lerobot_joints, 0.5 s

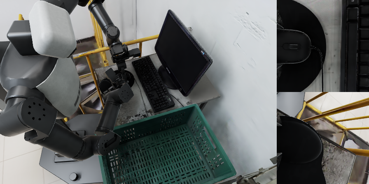R joints -35 -9 75 -93 12 25 68, 185 199 17, -43 51 -75, 76 65 0, 43. L joints -86 77 -122 -124 142 12 58, 281 292 30, 5 2 -100, 28 -96 -1, 56. Camera 330 -477 999, 4 55 -84, 100 -7 0
{"right_j1.pos": -35.3, "right_j2.pos": -8.9, "right_j3.pos": 75.3, "right_j4.pos": -92.7, "right_j5.pos": 11.9, "right_j6.pos": 25.2, "right_j7.pos": 68.4, "right_grip.pos": 47, "left_j1.pos": -86.0, "left_j2.pos": 76.6, "left_j3.pos": -122.0, "left_j4.pos": -124.3, "left_j5.pos": 142.1, "left_j6.pos": 12.2, "left_j7.pos": 57.8, "left_grip.pos": 61}

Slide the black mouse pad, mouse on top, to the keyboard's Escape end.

{"right_j1.pos": -35.5, "right_j2.pos": -3.8, "right_j3.pos": 75.7, "right_j4.pos": -84.9, "right_j5.pos": 8.6, "right_j6.pos": 21.9, "right_j7.pos": 65.2, "right_grip.pos": 45, "left_j1.pos": -86.8, "left_j2.pos": 81.6, "left_j3.pos": -122.6, "left_j4.pos": -122.1, "left_j5.pos": 139.3, "left_j6.pos": 17.6, "left_j7.pos": 54.9, "left_grip.pos": 53}
